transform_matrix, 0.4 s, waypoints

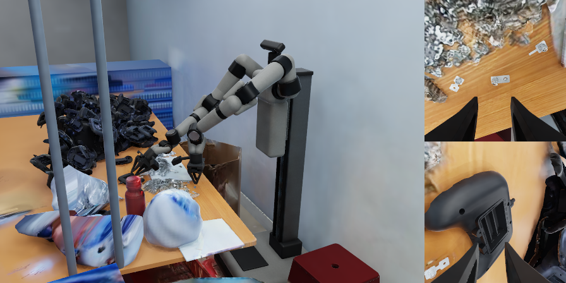R 664 -73 38, 75 11 -65, 64 10 76, 25. L 418 112 40, 0 1 -100, -48 -88 -1, 32. Camera 933 1689 832, -33 -88 -34, -94 35 0
right matrix: -0.154 0.641 0.752 0.664 0.988 0.105 0.113 -0.073 -0.006 0.760 -0.650 0.038; gripper: 0.025
left matrix: 0.877 -0.480 0.004 0.418 -0.480 -0.877 0.011 0.112 -0.002 -0.012 -1.000 0.040; gripper: 0.032

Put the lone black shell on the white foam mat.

right matrix: -0.153 0.642 0.751 0.664 0.988 0.101 0.115 -0.076 -0.002 0.760 -0.650 0.038
left matrix: 0.876 -0.482 0.009 0.417 -0.482 -0.876 0.003 0.110 0.007 -0.007 -1.000 0.032
